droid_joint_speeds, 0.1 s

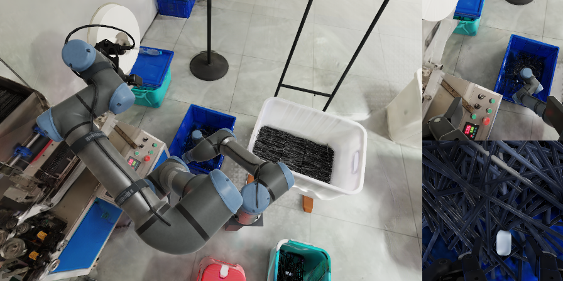R joints -52 -210 -36 -24 90 84, 585 63 43, 0 0 -100, -74 -67 -1, 49. L joints -44 -53 -111 -85 70 41, 369 284 1124, 48 0 -88, 1 -100 1, 87. Camera -197 -46 1778, 46 0 -89, 3 -100 2

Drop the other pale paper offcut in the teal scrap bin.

[0.00, -0.03, 0.05, -0.02, 0.00, 0.00, 0.45, 0.00, 0.00, 0.00, 0.00, 0.00, 0.00, 0.01]
